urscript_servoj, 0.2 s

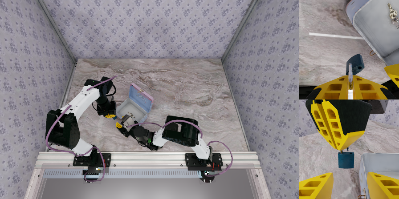R joints 75 120 44 68 25 2, 193 153 91, 64 76 -12, 76 -64 2, 40. L joints -16 88 67 -75 13 -24, 218 204 112, -16 -18 -97, 17 -97 15, 4. Camera -164 -8 945, 50 0 -86, 0 -100 0
servoj([1.3158, 2.0920, 0.7743, 1.1902, 0.4448, 0.0315]) # right
rq_move(147) # right
servoj([-0.2706, 1.5322, 1.1669, -1.3018, 0.2296, -0.4206]) # left
rq_move(245) # left

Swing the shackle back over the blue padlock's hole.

servoj([1.3418, 2.1145, 0.7925, 1.1742, 0.4825, 0.0559]) # right
rq_move(145) # right
servoj([-0.2705, 1.5296, 1.1586, -1.2992, 0.2274, -0.4238]) # left
rq_move(255) # left
